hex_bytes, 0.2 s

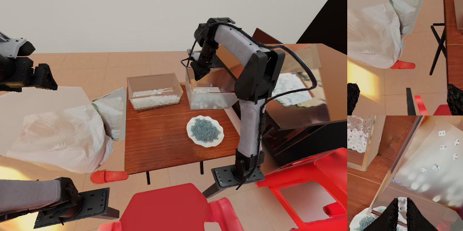R 151 390 581, -7 98 17, 85 -3 52, 11. L -384 271 311, -6 90 43, 99 -1 16, 94. Camera 577, 5 77 64, 100 -7 0

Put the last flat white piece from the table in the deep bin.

84D8D090F7F17B79C6E98800800800800800800000
